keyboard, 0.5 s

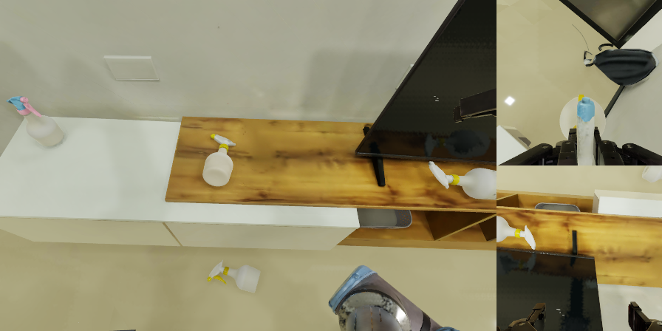R 409 328 313, 1 87 49, -100 3 -3, 88. L -915 380 447, -41 91 2, -56 -27 78, 19. Camera 1187, 2 85 53, 100 -2 0

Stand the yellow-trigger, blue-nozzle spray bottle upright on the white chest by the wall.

L> d68 f94 w91 k6 e21 l12 x19
